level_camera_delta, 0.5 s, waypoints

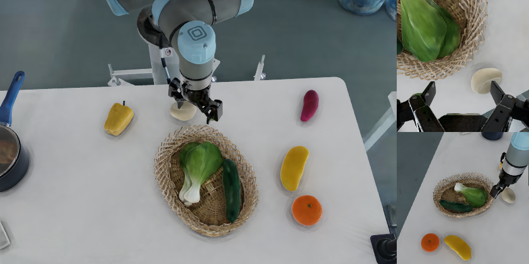R 8 891 533, -1 100 0, -85 -1 53, 88. Camera 995, 2 88 47, 100 -2 0

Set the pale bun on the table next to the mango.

R468510557499517500501
